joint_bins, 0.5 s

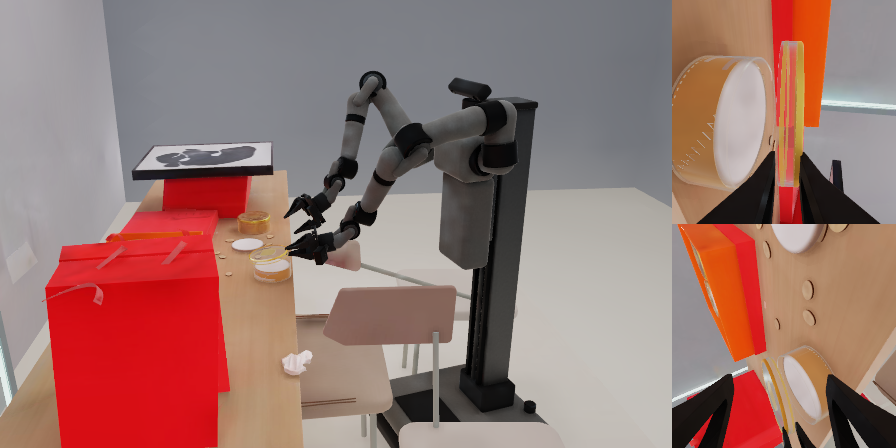R joints 23 150 24 -149 -120 -13 -41, 473 -219 102, 87 11 -47, -48 12 -87, 58. L joints -87 -6 -123 -79 -119 -28 -59, 526 -65 77, 94 -27 -20, 19 -6 98, 15. Camera 992 1643 804, -32 -88 -34, -94 34 0

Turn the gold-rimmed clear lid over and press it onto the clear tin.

128 128 128 128 128 128 128 170 134 127 125 131 127 128 124 26
